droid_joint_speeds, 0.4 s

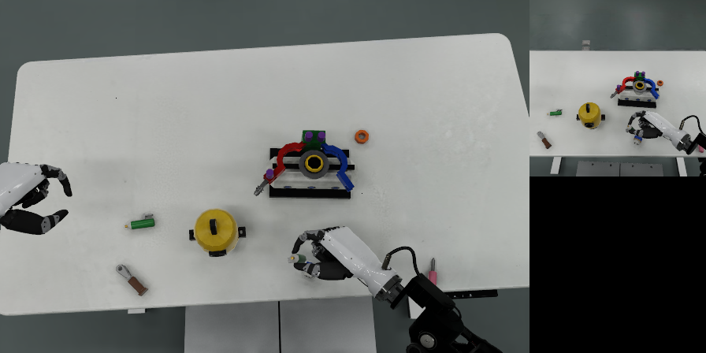R joints -5 -22 50 112 -106 5 -5, 271 -26 108, -12 97 -21, 99 13 5, 15, tips -41 130 186, -46 167 205, -49 122 152, -69 128 142, -89 134 133. L joints -111 92 38 -99 65 -24 -15, 347 346 219, -2 -65 -76, 99 -13 9, 22, tips 37 100 198, 41 157 210, 44 111 155, 65 115 148, 87 119 142. Camera 158 27 959, 30 0 -95, 0 -100 0

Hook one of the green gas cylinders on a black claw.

[0.08, 0.23, -0.03, -0.23, 0.10, -0.05, 0.12, 1.00, 0.000, 0.000, 0.000, 0.000, 0.000, 0.000, 0.000, 0.000, 0.000, 0.000, 0.000, 0.000, 0.000, 0.000, 0.000, 0.00, 0.00, 0.00, 0.00, 0.00, 0.00, 0.00, 0.74, 0.000, 0.000, 0.000, 0.000, 0.000, 0.000, 0.000, 0.000, 0.000, 0.000, 0.000, 0.000, 0.000, 0.000, 0.000]
